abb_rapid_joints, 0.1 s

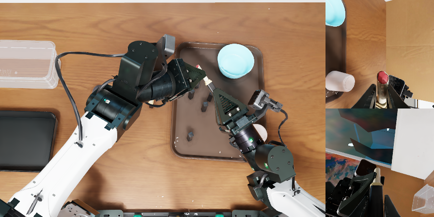R joints 27 65 9 74 -10 85, 283 -82 286, 77 56 29, 32 6 -95, 14. L joints -32 81 67 -13 33 -64, 321 -43 305, 38 -84 -39, -3 -43 90, 9. Camera 26 42 908, 34 0 -94, 0 -100 0
T_ROB_R: MoveAbsJ [26.9,65.1,9.3,73.6,-9.8,85.0], vmax, fine, tool0;
T_ROB_R: g_MoveTo 13.9;
T_ROB_L: MoveAbsJ [-31.9,80.8,66.6,-12.7,32.9,-64.3], vmax, fine, tool0;
T_ROB_L: g_MoveTo 9.2;

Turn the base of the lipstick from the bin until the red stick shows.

T_ROB_R: MoveAbsJ [26.4,66.2,9.3,75.1,-11.6,105.5], vmax, fine, tool0;
T_ROB_R: g_MoveTo 0.0;
T_ROB_L: g_MoveTo 5.2;
